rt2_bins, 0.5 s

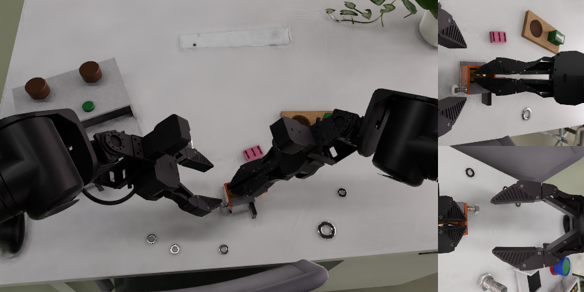R 425 -26 57, -11 70 -71, 99 15 1, 6. L 423 29 85, 9 -64 -76, -99 -15 1, 70. Camera 147 37 767, 47 -4 -88, -8 -100 0

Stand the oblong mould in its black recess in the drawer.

0 128 116 159 128 128 128 234 121 118 124 142 130 131 88
